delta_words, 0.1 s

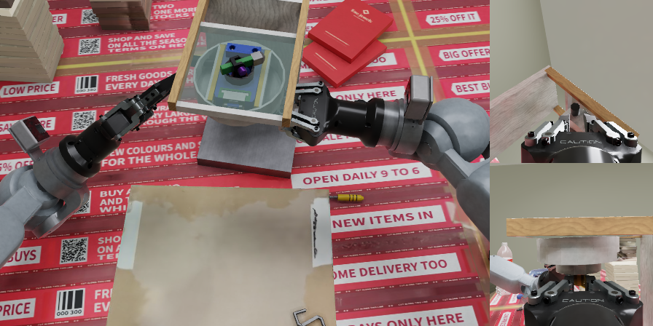R -3 596 455, -99 -6 15, 15 0 99, 16. L -95 570 475, 78 -50 37, -12 -70 -70, 22. Camera 840, 0 86 51, 100 0 0

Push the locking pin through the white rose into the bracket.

R left 1 near 2 tipaway 0 open 14 L close 1
